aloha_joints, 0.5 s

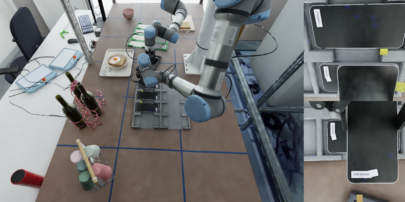R joints 24 -20 62 -90 106 -16, 421 147 101, -1 -1 -100, 100 -1 -1, 12. L joints -43 -105 -94 -131 -129 -159, 443 278 88, -1 -36 -93, 100 -2 -1, 76. Camera 369 1127 995, 3 -58 -82, -100 -4 -1
[-0.755, -1.834, -1.642, -2.294, -2.249, -2.768, 0.87, 0.424, -0.354, 1.081, -1.575, 1.851, -0.285, 0.13]

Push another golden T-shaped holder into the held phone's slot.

[-0.755, -1.834, -1.642, -2.294, -2.249, -2.768, 0.41, 0.420, -0.335, 1.054, -1.566, 1.849, -0.282, 0.13]
